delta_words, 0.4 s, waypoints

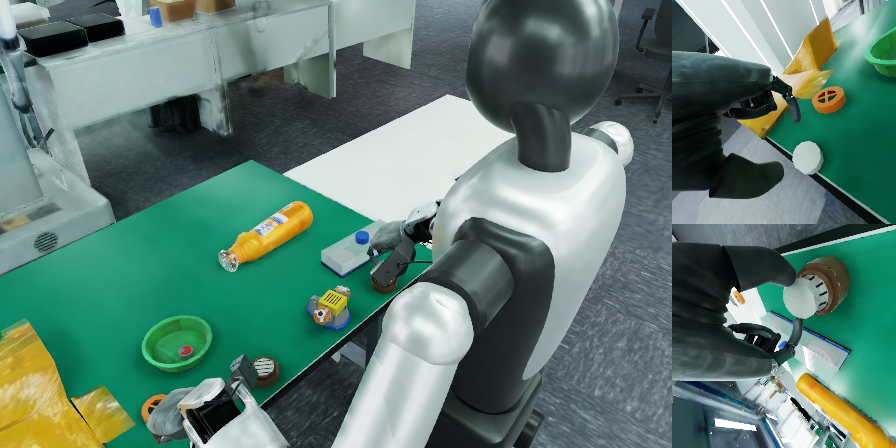R 125 830 974, 7 99 11, -87 0 49, 39, tips 48 118 102, 38 143 135, 23 110 67, 1 114 69, -21 114 67. L -241 823 543, 0 100 0, 97 0 -25, 56, tips 72 -101 127, 72 -142 140, 47 -101 73, 25 -111 71, 5 -114 70. Camera 886, 0 58 81, 100 0 0

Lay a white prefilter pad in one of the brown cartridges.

R left 5 down 8 near 5 tipaway 0 close 1 L right 0 open 4t500500500i500501500
